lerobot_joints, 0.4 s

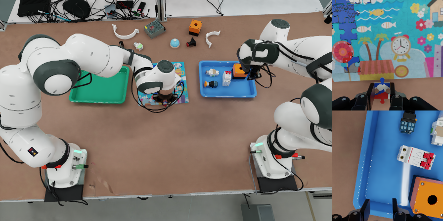R joints -36 -24 52 -157 30 137 -107, 370 -449 152, 0 0 -100, 99 14 0, 36. L joints -43 32 -19 -116 20 145 -74, 284 7 36, 1 1 -100, -4 -100 -1, 26. Camera -233 9 1076, 41 0 -91, -4 -100 -1
{"right_j1.pos": -36.4, "right_j2.pos": -24.1, "right_j3.pos": 52.1, "right_j4.pos": -157.1, "right_j5.pos": 29.7, "right_j6.pos": 137.4, "right_j7.pos": -107.1, "right_grip.pos": 40, "left_j1.pos": -43.4, "left_j2.pos": 32.1, "left_j3.pos": -18.8, "left_j4.pos": -116.3, "left_j5.pos": 19.7, "left_j6.pos": 144.8, "left_j7.pos": -73.9, "left_grip.pos": 29}

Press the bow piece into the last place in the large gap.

{"right_j1.pos": -36.4, "right_j2.pos": -24.1, "right_j3.pos": 52.1, "right_j4.pos": -157.1, "right_j5.pos": 29.7, "right_j6.pos": 137.4, "right_j7.pos": -107.1, "right_grip.pos": 40, "left_j1.pos": -43.3, "left_j2.pos": 31.5, "left_j3.pos": -10.9, "left_j4.pos": -112.2, "left_j5.pos": 9.0, "left_j6.pos": 142.1, "left_j7.pos": -105.0, "left_grip.pos": 17}
